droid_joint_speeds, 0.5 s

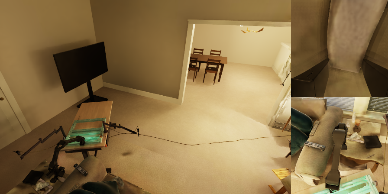R joints -27 148 94 -37 2 -102, 385 -206 111, -2 -3 -100, 96 -26 -1, 37. Camera 1518 727 1856, -86 8 -51, 10 100 0

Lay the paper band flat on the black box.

[-0.06, -0.17, 0.01, -0.17, 0.00, -0.06, 0.62]
